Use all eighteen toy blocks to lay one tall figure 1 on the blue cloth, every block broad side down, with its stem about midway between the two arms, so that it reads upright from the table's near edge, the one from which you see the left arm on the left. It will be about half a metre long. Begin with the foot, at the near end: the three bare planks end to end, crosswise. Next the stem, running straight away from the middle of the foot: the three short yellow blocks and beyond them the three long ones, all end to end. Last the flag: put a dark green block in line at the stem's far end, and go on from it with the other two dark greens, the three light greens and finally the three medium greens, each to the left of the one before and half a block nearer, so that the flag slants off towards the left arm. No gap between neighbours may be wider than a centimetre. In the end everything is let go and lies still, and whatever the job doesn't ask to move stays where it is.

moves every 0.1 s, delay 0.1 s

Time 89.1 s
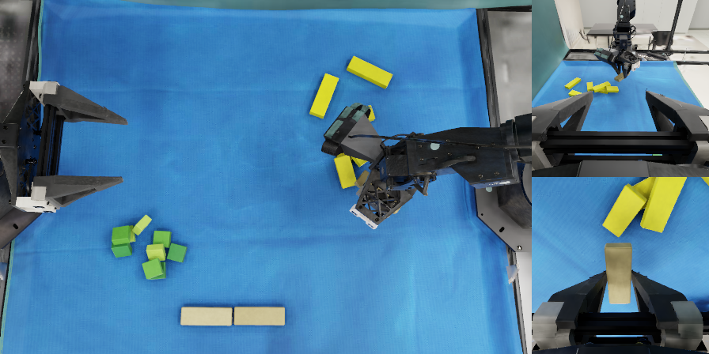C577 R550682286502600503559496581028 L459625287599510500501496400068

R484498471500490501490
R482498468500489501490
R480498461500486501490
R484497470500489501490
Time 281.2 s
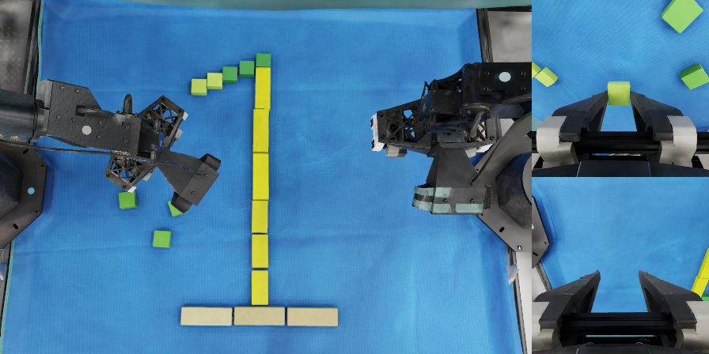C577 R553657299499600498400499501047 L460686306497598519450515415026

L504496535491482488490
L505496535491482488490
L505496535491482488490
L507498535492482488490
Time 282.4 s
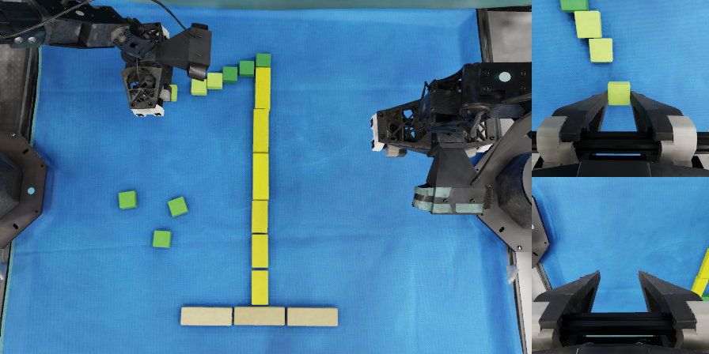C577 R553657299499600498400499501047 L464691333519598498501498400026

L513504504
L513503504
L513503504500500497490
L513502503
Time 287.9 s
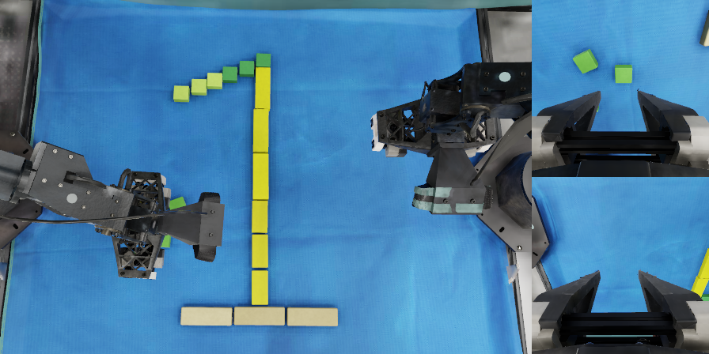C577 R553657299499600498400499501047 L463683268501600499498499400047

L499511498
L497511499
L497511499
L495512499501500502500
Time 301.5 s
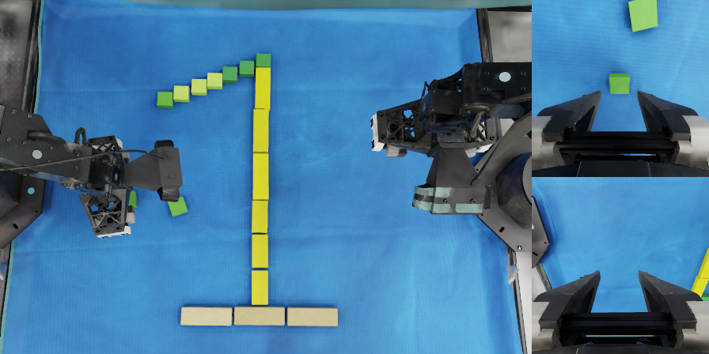C577 R553657299499600498400499501047 L447691285500600499519499402047

L500509501
L500510501
L500509501
L500506501
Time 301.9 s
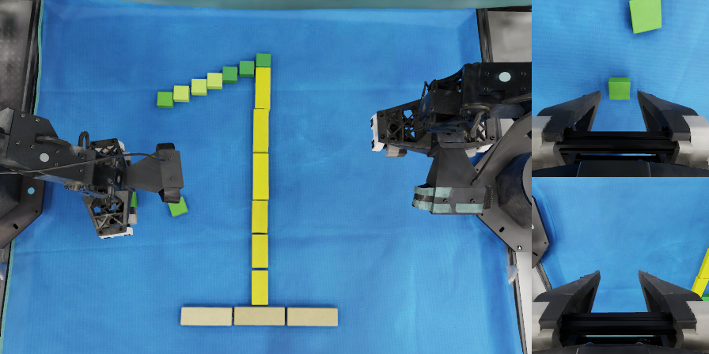C577 R553657299499600498400499501047 L447695285500600499519499402047

L500506501
L501507501
L501506501
L501503501
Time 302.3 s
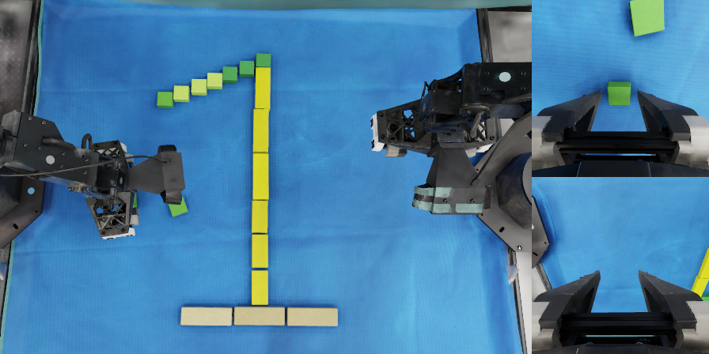C577 R553657299499600498400499501047 L447697285500600499519499402047

hold
hold
hold
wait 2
L500500501500499501467
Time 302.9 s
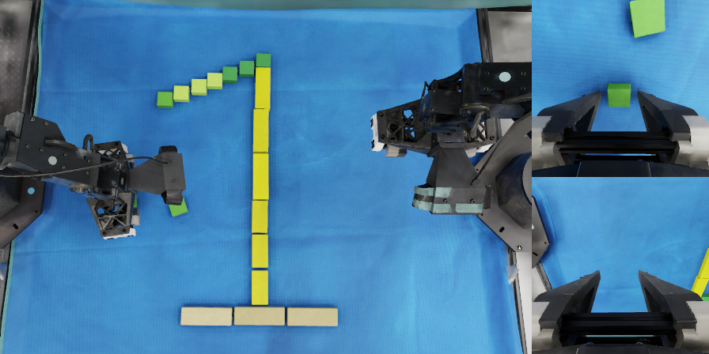C577 R553657299499600498400499501047 L447697285500600499518499402047

L500500501500499500467
L500500500500500500480
L501499500500500500488
L500499500500500500488
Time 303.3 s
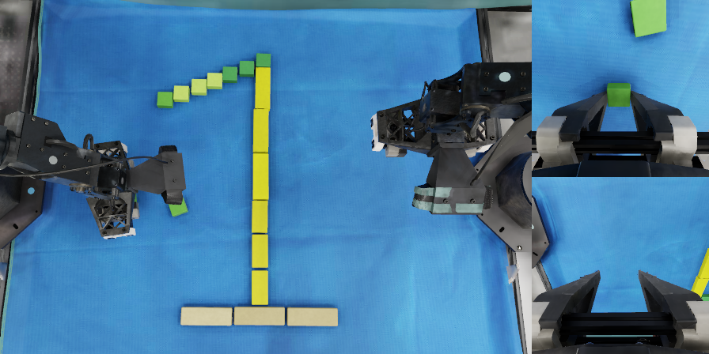C577 R553657299499600498400499501047 L447697285499600500519500402027

L500499500500500500488
L501487501
L501474501
L504470514500501499490
L506472527500503498490
L506477534500503498490
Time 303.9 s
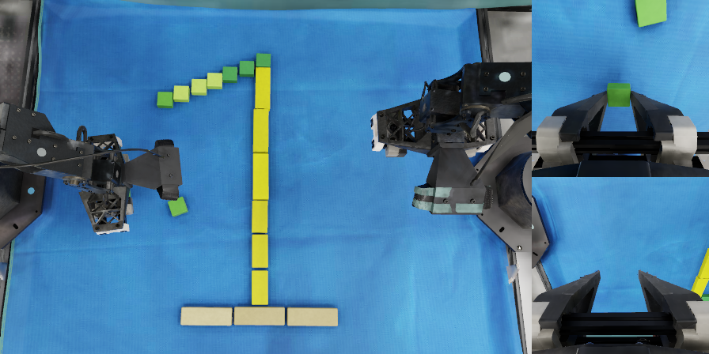C577 R553657299499600498400499501047 L446690289497600499516500401027

L507483538500502497490
L507488540500503497490
L506492543500503497490
L506493529
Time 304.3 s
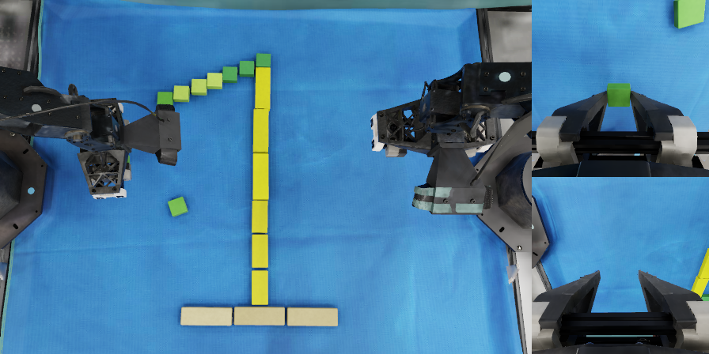C577 R553657299499600498400499501047 L446687302498600499511499401027

L506495528500502499490
L507496532500504499490
L506496541501503499490
L505496530
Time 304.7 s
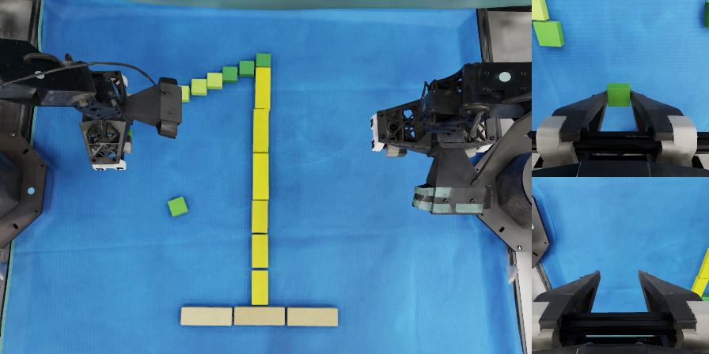C577 R553657299499600498400499501047 L446686313498600498508499400027

L508502528501502499490
L511506529500504499490
L512507532500503499490
L511505528
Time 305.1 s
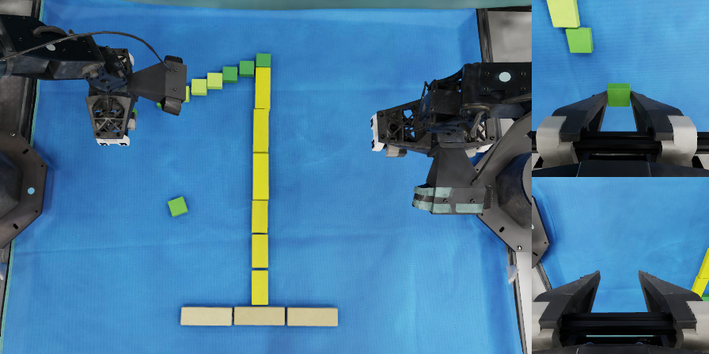C577 R553657299499600498400499501047 L447689322498600498504498400027

L509502517
L510504510501501498490
L512506507
L512507506
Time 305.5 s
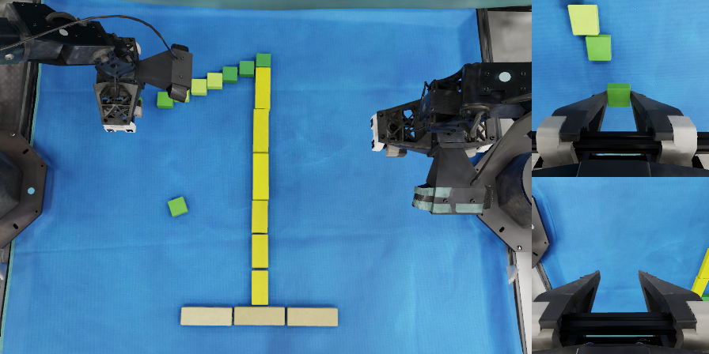C577 R553657299499600498400499501047 L449691326498600498503498400027

L511506505
L511504504
L511504504
L511504504
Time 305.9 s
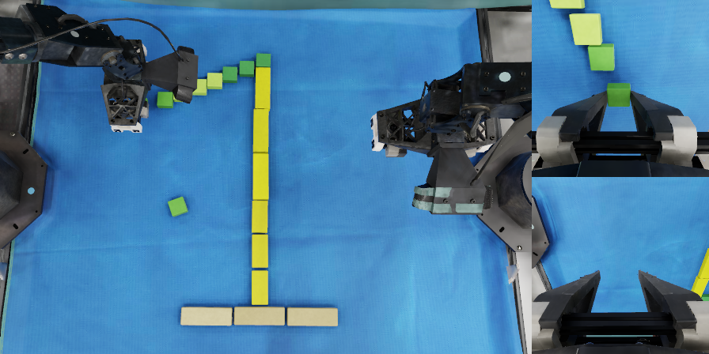C577 R553657299499600498400499501047 L450694327498600498503498400027

L510504503
L509502503
L508499502
L507497501
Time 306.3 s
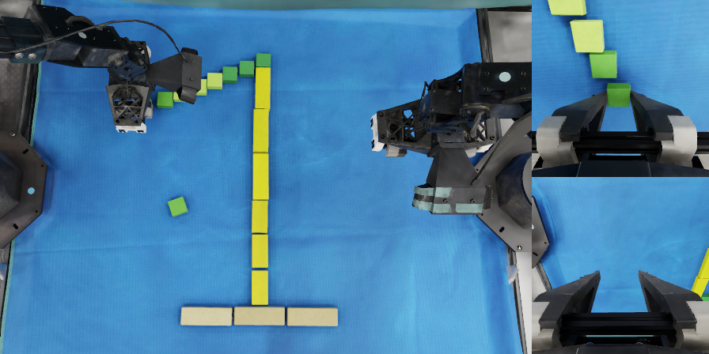C577 R553657299499600498400499501047 L451696328498600498503498400027

L506497502
L507497502
L506497501
L505497500
L504498500
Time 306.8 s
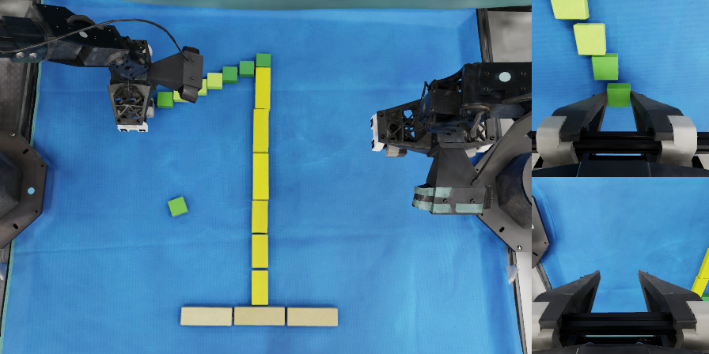C577 R553657299499600498400499501047 L452696328499600499503499400026

L503498500
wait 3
L500502500
L500505501
L501505501500501500522
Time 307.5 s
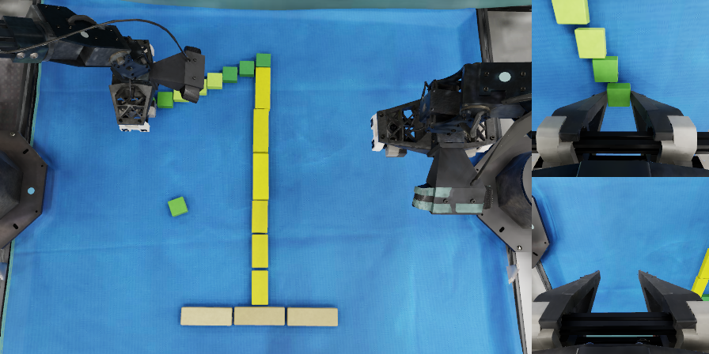C577 R553657299499600498400499501047 L453696328500600499503499400026

L500504500500501501522
L499503500500500501515
L499502500
hold
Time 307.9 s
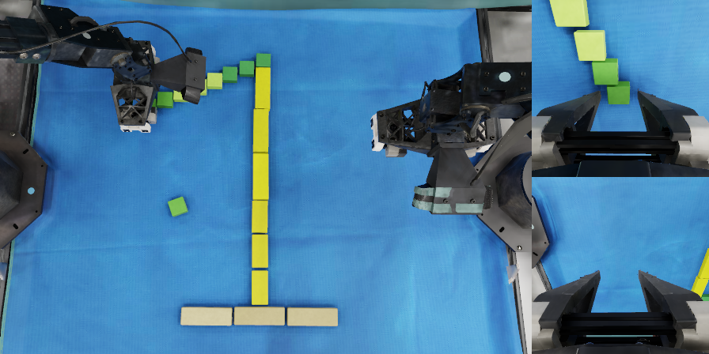C577 R553657299499600498400499501047 L453696328500600499502499400047

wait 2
L500488499
L501474496
L505470484500497499500
L511472473501494498500
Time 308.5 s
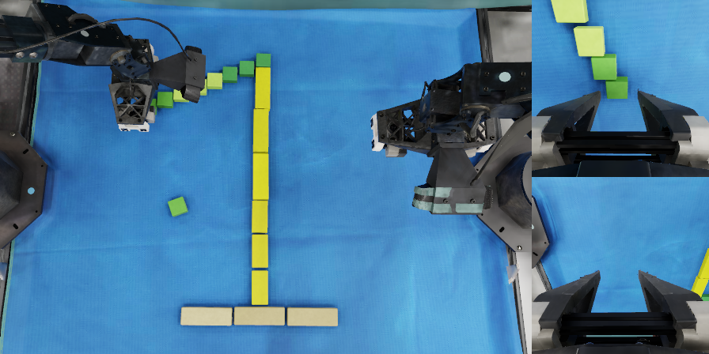C577 R553657299499600498400499501047 L453692326498600498505499400047

L514476465500493499500
L509483475500496499500
L509488475500496499500
L511490471501493498500
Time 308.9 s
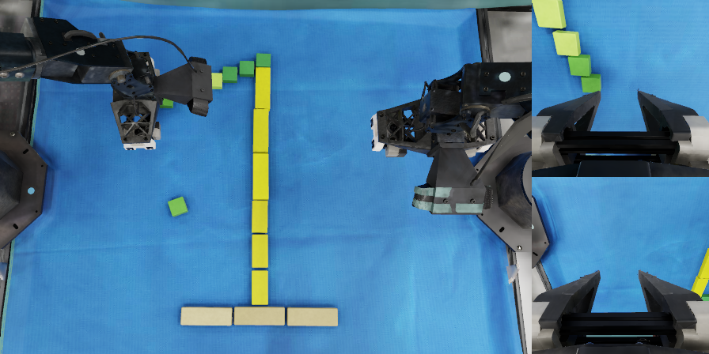C577 R553657299499600498400499501047 L457687317498600498513499401047

L514490462500493499500
L511491471500496499500
L510492472500495499500
L512491469501492498500
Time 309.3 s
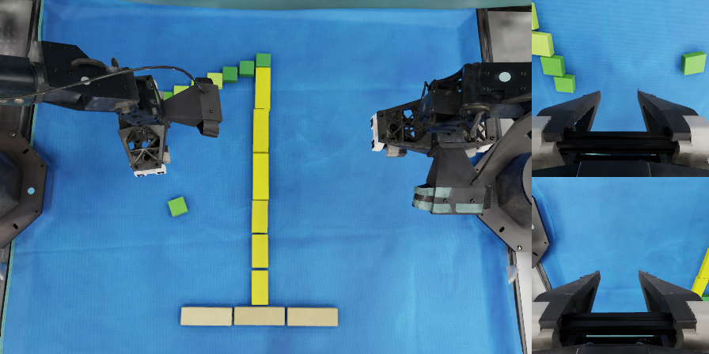C577 R553657299499600498400499501047 L460685306497600499521499402047

L514490462501492498500
L511491471500496498500
L511492472500496498500
L511493472500494499500
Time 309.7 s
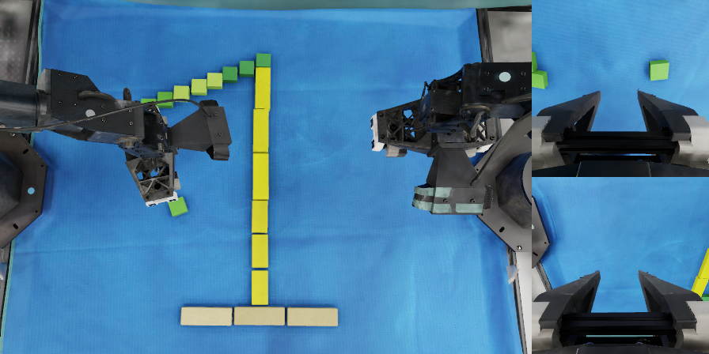C577 R553657299499600498400499501047 L464684296498600499529500404047

L512494469500494499500
L509497473500495500500
L507499483500497500500
L505505490
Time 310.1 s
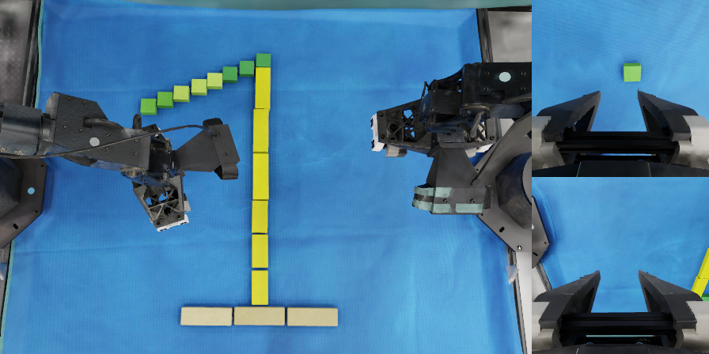C577 R553657299499600498400499501047 L468682286499600499535500406047

L503509494500498500500
L503510496
L502510496
L500509497
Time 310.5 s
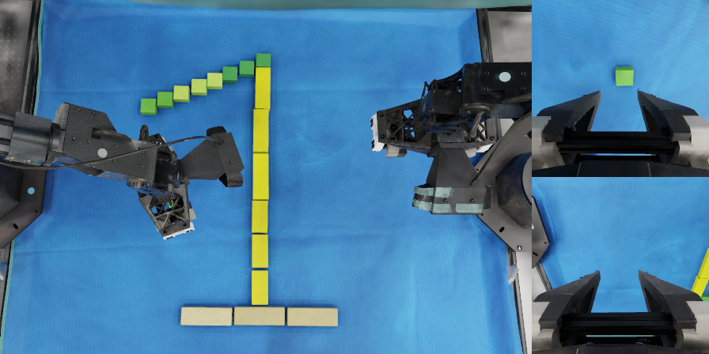C577 R553657299499600498400499501047 L469685284500600499537499407047

L499509497
L498510497500499500500
L497510497
L496508498
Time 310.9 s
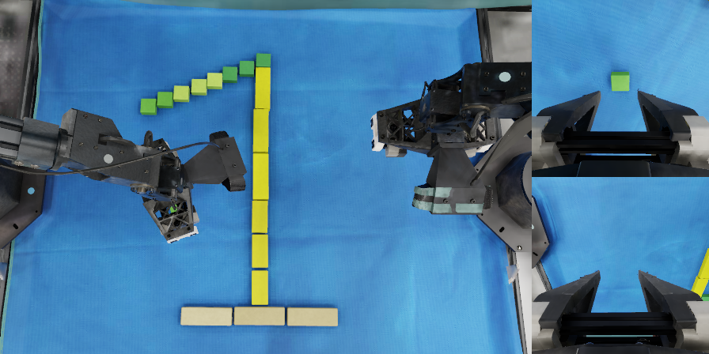C577 R553657299499600498400499501047 L470687283501600499538499407047

L495506499
L495504500
L495503500
L495503500
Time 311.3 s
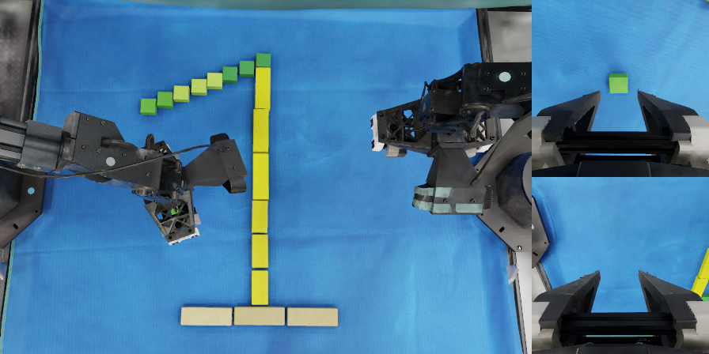C577 R553657299499600498400499501047 L470688283501600499538499407047

L496502500
L497501501
hold
hold
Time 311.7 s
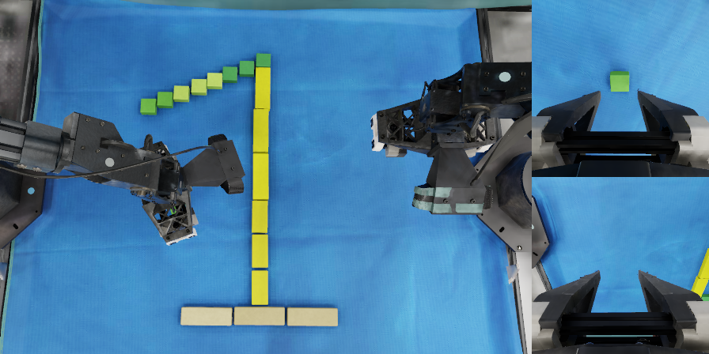C577 R553657299499600498400499501047 L469689283500600499538499407047

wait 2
L500506500
L500512500
L500511500
L500511500
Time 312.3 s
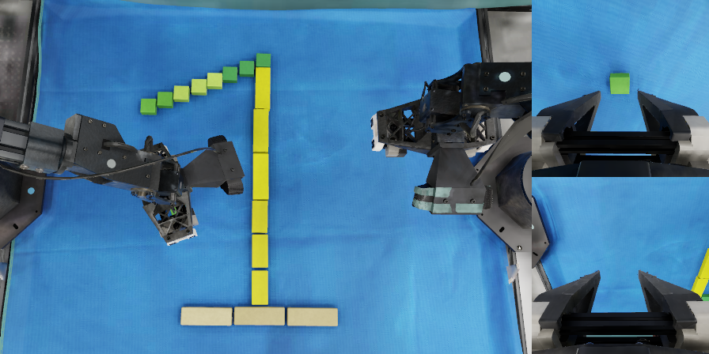C577 R553657299499600498400499501047 L469691283500600499538499407047

L499511500
L499511500
L499510500
L499508500
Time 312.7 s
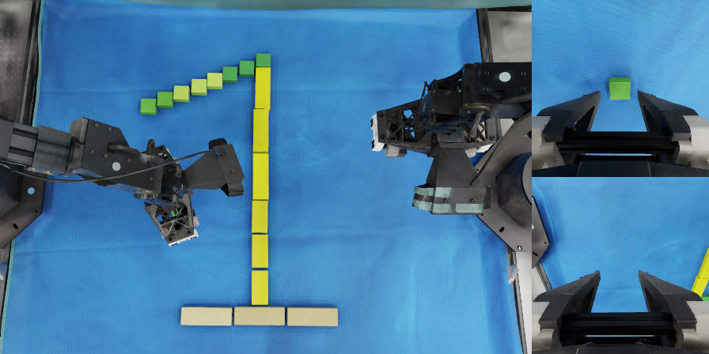C577 R553657299499600498400499501047 L469694283501600499538499407047

L500507500
L500508500
L500508500
L499505500
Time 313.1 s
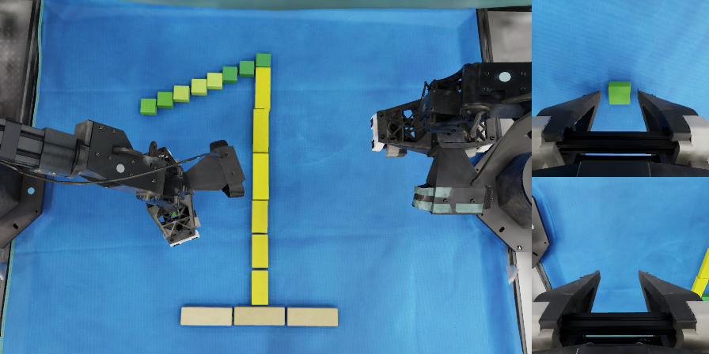C577 R553657299499600498400499501047 L469697283501600499538499407047

L499502499
L499502499
hold
hold
hold
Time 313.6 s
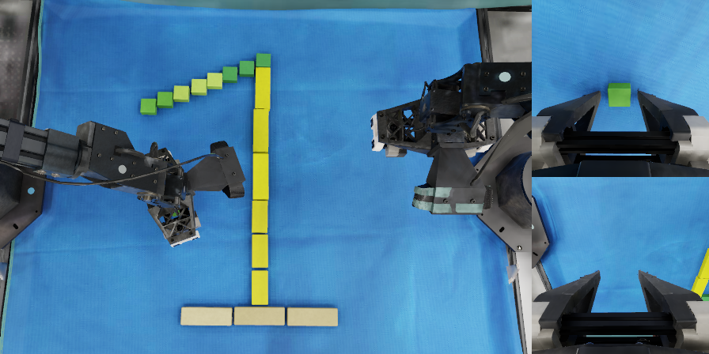C577 R553657299499600498400499501047 L469697283500600499538499407047

hold
hold
L500500501500499501466
L500500500500499500466
L500500501500499500480
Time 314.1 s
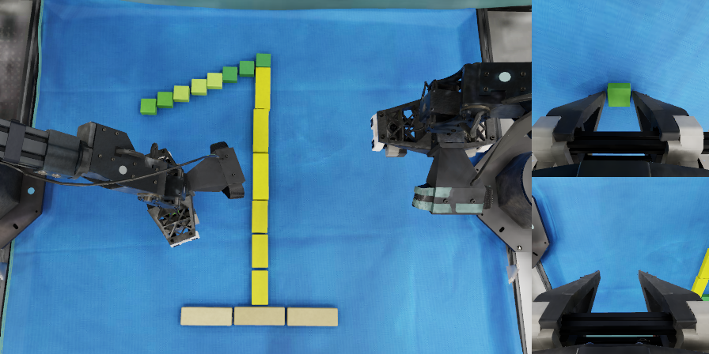C577 R553657299499600498400499501047 L469697283500600499538499408026

L501500501500499500488
L501499501500500500488
L501499500500500500488
L500487500
L501475501
L496469511500503498490
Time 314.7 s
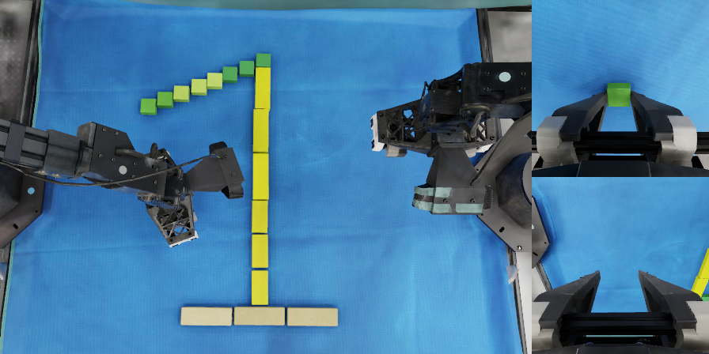C577 R553657299499600498400499501047 L467696283497600499538501408026

L492469521500506497490
L488475526500505497490
L482485531500505499490
L479491533500507499490
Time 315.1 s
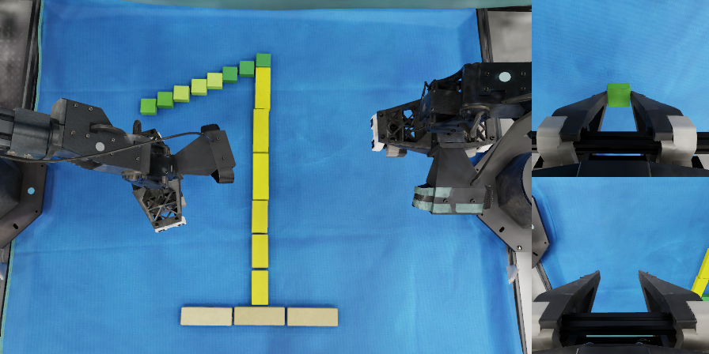C577 R553657299499600498400499501047 L464688290499600499532499405026

L477494535500507499490
L477495535500507499490
L476496535501508499490
L477496534501507499490
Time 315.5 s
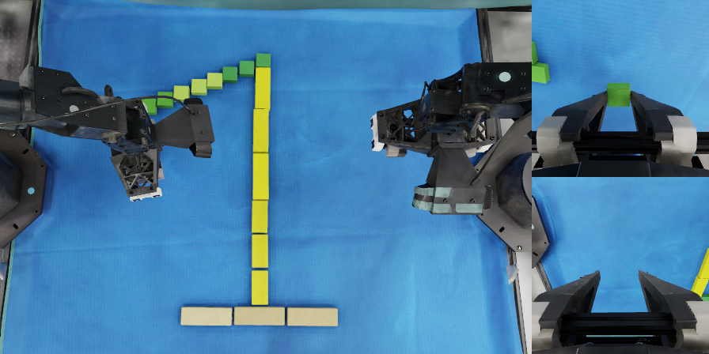C577 R553657299499600498400499501047 L455686301499600499522499402026

L477496534500507499490
L477497535500507499490
L477497535500507499490
L481503534501507499490
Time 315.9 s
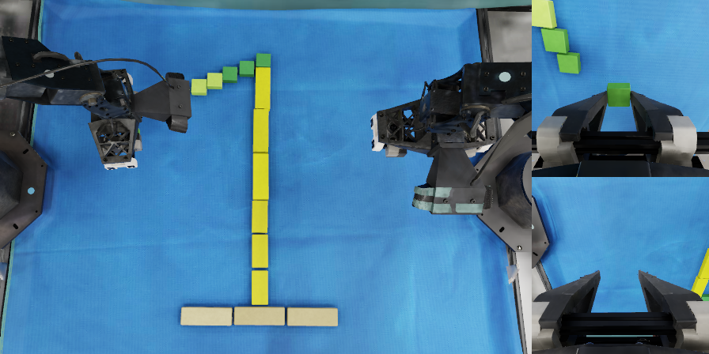C577 R553657299499600498400499501047 L447686313499600499512499401026

L485508530500506499490
L489510526500505499490
L491511521500504500490
L494508512
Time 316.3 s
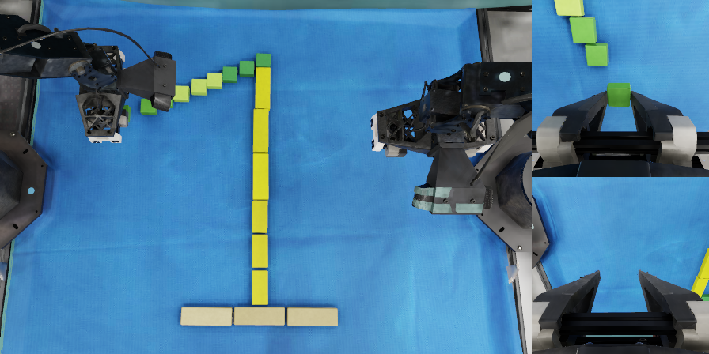C577 R553657299499600498400499501047 L443688322501600500505500400026

L499510505
L502512502
L503513502499502501490
L504511502
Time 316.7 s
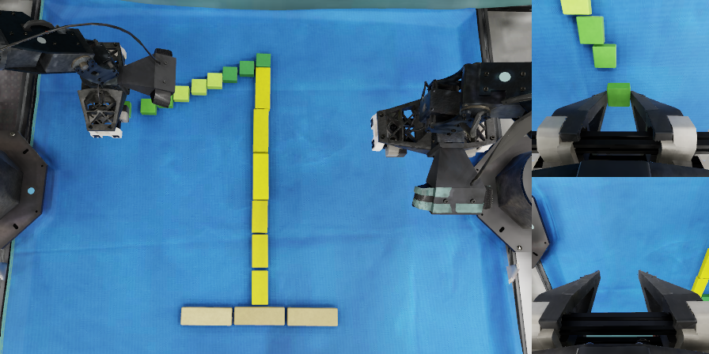C577 R553657299499600498400499501047 L443691324500600499504499400026

L504509502
L506508502
L507507503
L508506503
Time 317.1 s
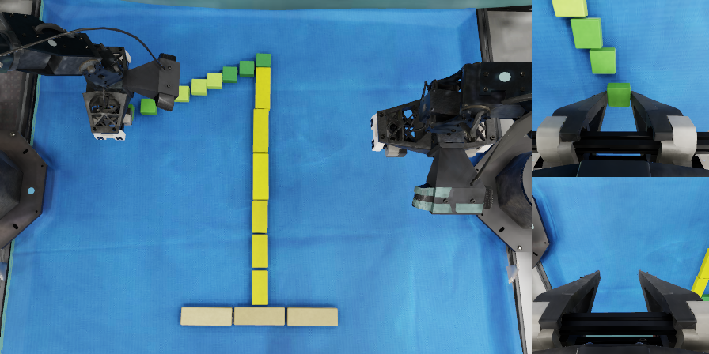C577 R553657299499600498400499501047 L444695324499600499503499400026

L506503502
L505501502
L505499502
L504499502
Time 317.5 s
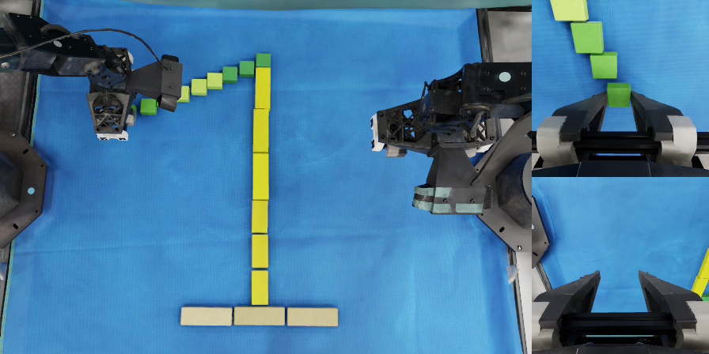C577 R553657299499600498400499501047 L444695324499600499503499400026

L504499501
L504499501
L504499501
L502500501
hold
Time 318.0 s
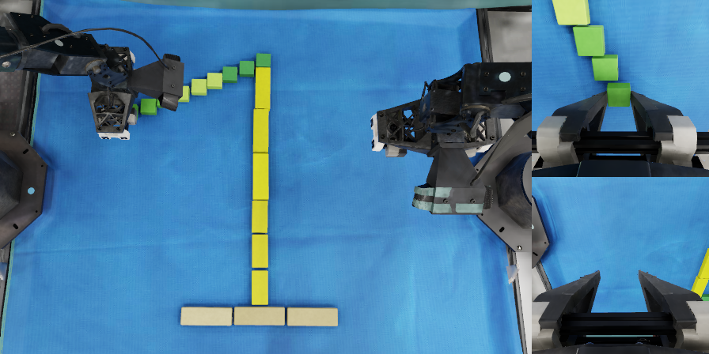C577 R553657299499600498400499501047 L445695325500600499503499400026

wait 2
L501503500
L500506501
L500505500500500500522
L499502500500500500522
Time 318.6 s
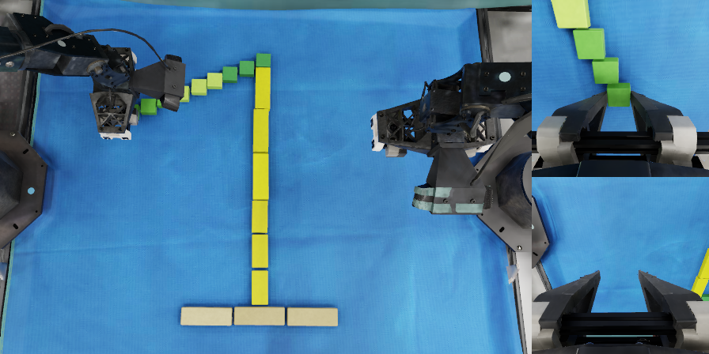C577 R553657299499600498400499501047 L446696325500600499503499400032

L499501500500500501515
L498501499
hold
hold
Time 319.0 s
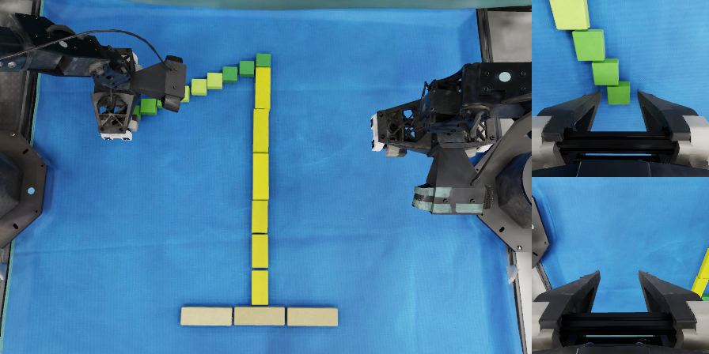C577 R553657299499600498400499501047 L445697325499600499502499400047

hold
L499489500
L499477500
L500459493
L500449486
L499456474
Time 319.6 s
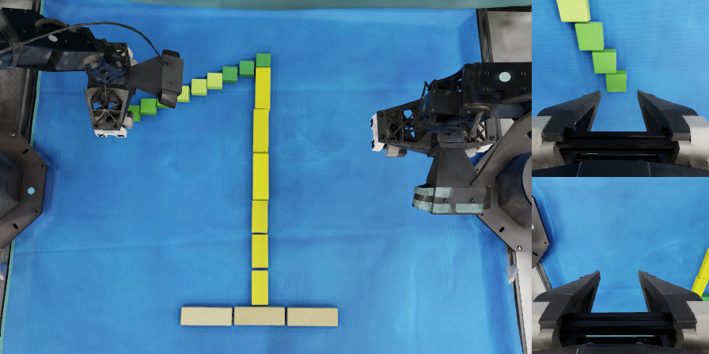C577 R553657299499600498400499501047 L445686322498600498503498400047

L498468467
L497477465
L494483463
L492486462
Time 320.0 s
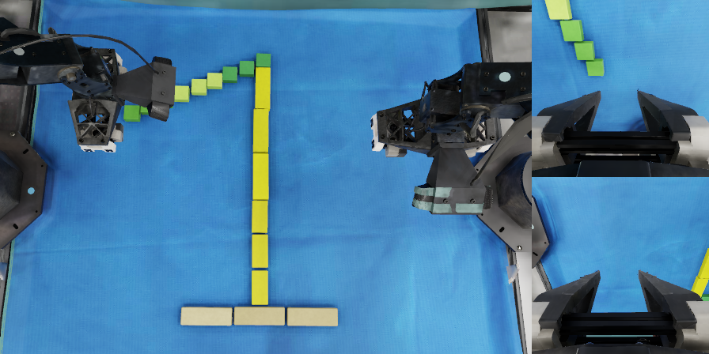C577 R553657299499600498400499501047 L445676311499600499503499400047

L491487462
L492487461
L491488461
L492488462
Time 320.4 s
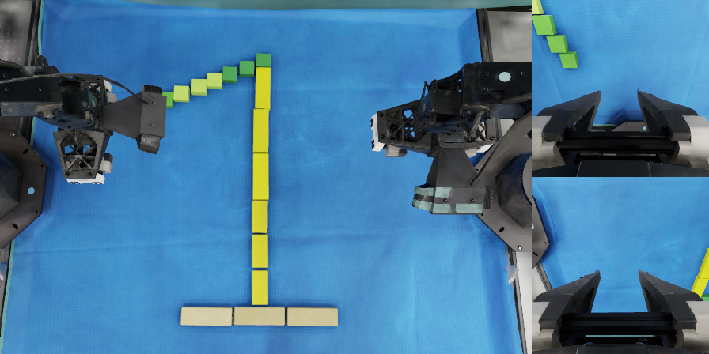C577 R553657299499600498400499501047 L444671297500600500503500400047

L492488463
L493489466
L494490471501501501500
L497491477
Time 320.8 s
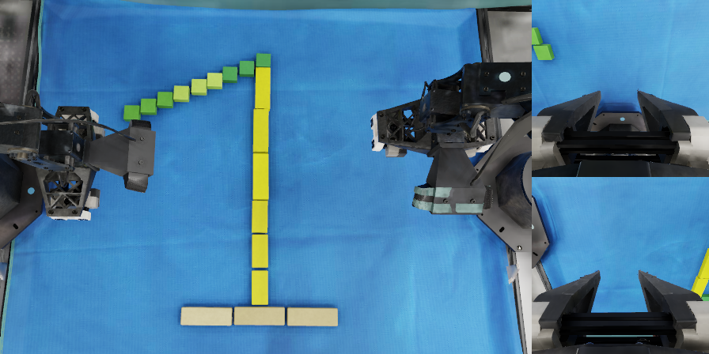C577 R553657299499600498400499501047 L441668285498600500503500400047

L500493486
L501493489
L501493490
L501493489
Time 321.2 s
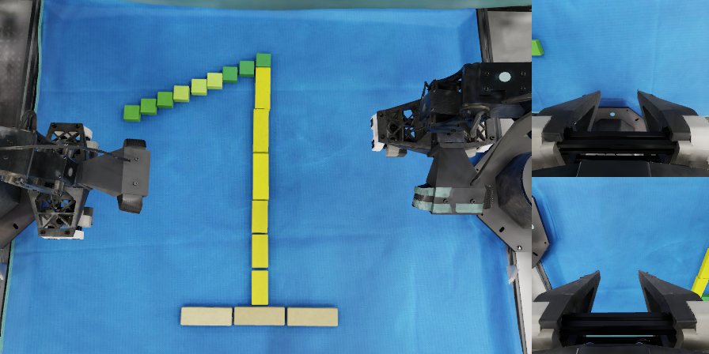C577 R553657299499600498400499501047 L440666280498600501503501400047

L502493490
L502494492
L501495492
L501495492
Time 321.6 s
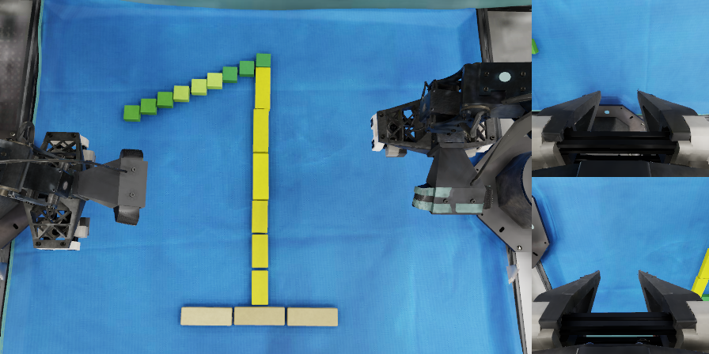C577 R553657299499600498400499501047 L440665277498600501503501400047

L502495493
L502495496
L502496498
L503497499
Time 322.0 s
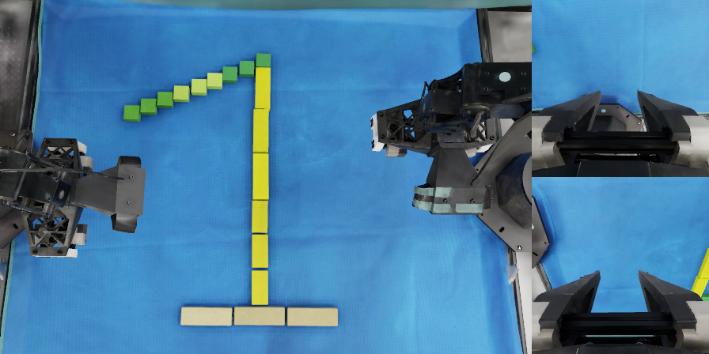C577 R553657299499600498400499501047 L440664275498600501502501400047

L502497500
L502497499
L502497500
L502499500
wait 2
